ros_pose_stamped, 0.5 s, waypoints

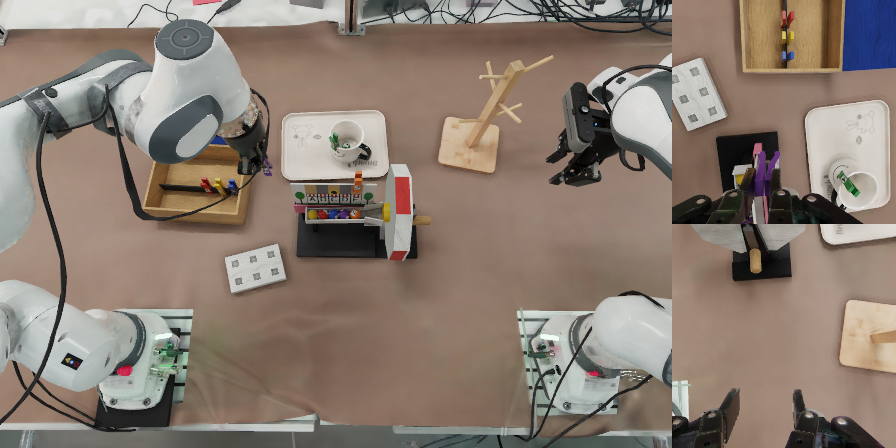R 328 -409 304, -5 22 -97, 99 -8 -7, 45. L 347 190 318, 6 -6 -100, 100 -7 6, 14. Camera -43 27 1046, 32 1 -95, 0 -100 -1
right_pose: {position: {x: 0.3284, y: -0.4089, z: 0.3044}, orientation: {x: -0.733, y: -0.671, z: -0.057, w: 0.099}}
right_gripper: {position: 0.0454}
left_pose: {position: {x: 0.3473, y: 0.1900, z: 0.3180}, orientation: {x: 0.731, y: 0.681, z: 0.000, w: 0.044}}
left_gripper: {position: 0.0136}

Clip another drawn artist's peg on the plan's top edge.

right_gripper: {position: 0.0450}
left_pose: {position: {x: 0.3182, y: 0.0383, z: 0.3684}, orientation: {x: 0.714, y: 0.699, z: 0.004, w: 0.043}}
left_gripper: {position: 0.0001}
